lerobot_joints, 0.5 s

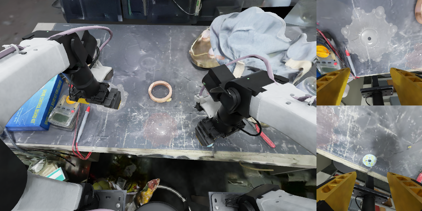R joints 22 81 52 -62 0 -4, 202 -145 68, -2 0 -100, 45 -89 -1, 65. L joints -2 94 71 -67 1 9, 291 219 99, 2 -1 -100, -20 -98 1, 86. Camera 35 15 571, 46 3 -89, 2 -100 -2
{"right_j1.pos": 22.2, "right_j2.pos": 80.9, "right_j3.pos": 52.1, "right_j4.pos": -62.0, "right_j5.pos": -0.3, "right_j6.pos": -4.2, "right_grip.pos": 69, "left_j1.pos": -2.1, "left_j2.pos": 93.5, "left_j3.pos": 71.2, "left_j4.pos": -66.6, "left_j5.pos": 1.1, "left_j6.pos": 9.5, "left_grip.pos": 91}

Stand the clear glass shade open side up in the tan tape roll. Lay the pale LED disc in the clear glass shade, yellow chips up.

{"right_j1.pos": 23.5, "right_j2.pos": 83.6, "right_j3.pos": 47.0, "right_j4.pos": -54.2, "right_j5.pos": 0.0, "right_j6.pos": -2.9, "right_grip.pos": 68, "left_j1.pos": -2.3, "left_j2.pos": 94.7, "left_j3.pos": 67.0, "left_j4.pos": -61.2, "left_j5.pos": 1.0, "left_j6.pos": 8.3, "left_grip.pos": 90}
